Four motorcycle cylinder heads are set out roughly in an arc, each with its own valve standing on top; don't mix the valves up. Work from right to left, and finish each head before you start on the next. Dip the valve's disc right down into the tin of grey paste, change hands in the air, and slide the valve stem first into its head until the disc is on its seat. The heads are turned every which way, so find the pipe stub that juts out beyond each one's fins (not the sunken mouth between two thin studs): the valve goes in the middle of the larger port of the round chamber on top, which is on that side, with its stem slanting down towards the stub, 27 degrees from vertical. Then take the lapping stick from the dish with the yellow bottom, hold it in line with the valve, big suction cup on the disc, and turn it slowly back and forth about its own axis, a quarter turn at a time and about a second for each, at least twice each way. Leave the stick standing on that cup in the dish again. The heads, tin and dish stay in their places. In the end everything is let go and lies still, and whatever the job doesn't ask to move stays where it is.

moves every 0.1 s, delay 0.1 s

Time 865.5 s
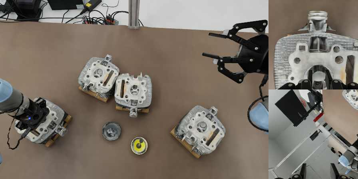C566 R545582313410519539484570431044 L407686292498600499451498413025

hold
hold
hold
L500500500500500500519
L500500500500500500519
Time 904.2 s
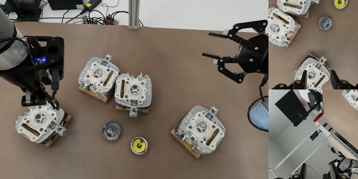C566 R545582313410519539484570431044 L446610293499600502514502401044

done
